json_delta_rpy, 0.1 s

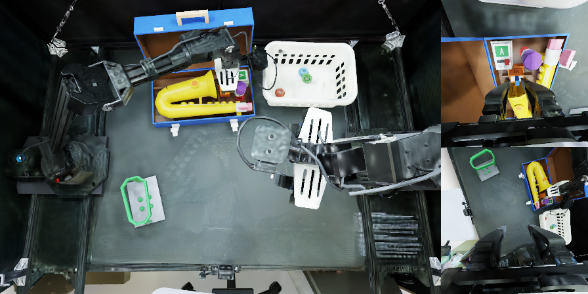R -45 -104 360, 19 38 -91, 97 -20 12, 50. L 254 -1 81, 5 -1 -100, -100 -7 -5, 23. Camera -136 -5 860, 22 2 -98, -1 -100 -2

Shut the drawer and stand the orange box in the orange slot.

{"right": {"grip": 0.84}, "left": {"position": {"x": 0.3, "y": -0.4, "z": 7.0}, "rotation": {"roll": -0.1, "pitch": -0.1, "yaw": 0.0}, "grip": 0.40}}
